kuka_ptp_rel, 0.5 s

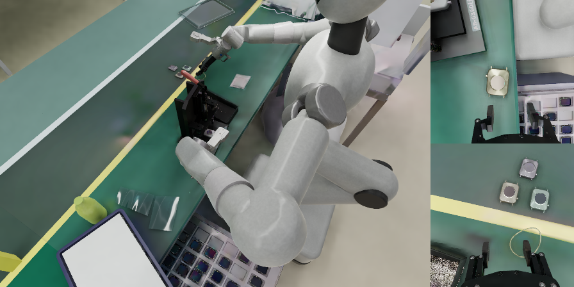R joints 42 37 -52 -86 77 48 -30, 576 -158 406, 60 18 -78, 29 -96 0, 50. L joints 58 92 -24 -117 -16 16 -49, 245 303 378, 1 -30 -96, -100 0 -1, 50. Camera 9 662 1231, 28 -48 -83, -86 -50 0

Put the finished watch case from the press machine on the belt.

R: PTP_REL {A1 -5.22, A2 8.07, A3 -2.01, A4 -14.37, A5 -1.38, A6 -0.43, A7 3.51}
R: GRIP(50.2)
L: PTP_REL {A1 -0.38, A2 -11.45, A3 -3.32, A4 -0.93, A5 6.02, A6 1.23, A7 -6.09}
L: GRIP(50.5)
